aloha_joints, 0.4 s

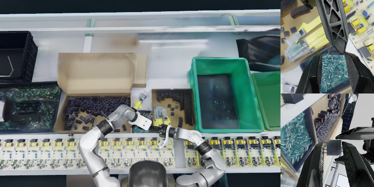R joints -37 -59 35 -8 -35 -41 11, 262 -19 131, 26 91 -34, 0 35 94, 23. L joints -98 52 -84 6 -42 8 -64, 273 -6 145, -15 -56 -81, -85 49 -18, 30. Camera 78 21 1006, 39 0 -92, -1 -100 -1
[-1.713, 0.904, -1.466, 0.103, -0.728, 0.141, -1.124, 0.37, -0.654, -1.022, 0.609, -0.136, -0.617, -0.718, 0.196, 0.28]

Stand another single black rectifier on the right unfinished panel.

[-1.707, 0.901, -1.468, 0.097, -0.722, 0.142, -1.115, 0.05, -0.654, -1.022, 0.609, -0.136, -0.617, -0.711, 0.198, 0.22]
